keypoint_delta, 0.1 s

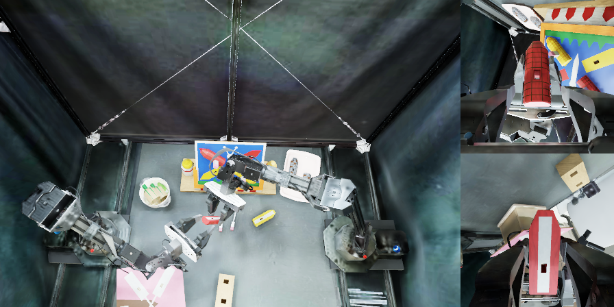R -21 1051 254, -23 73 -64, 73 -31 -61, 32. L -50 1019 239, 71 33 62, -70 33 63, 53. Camera 1244, 2 90 43, 100 -3 0

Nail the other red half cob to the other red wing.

R500500500523490481477510519 L504505499495499506502499499
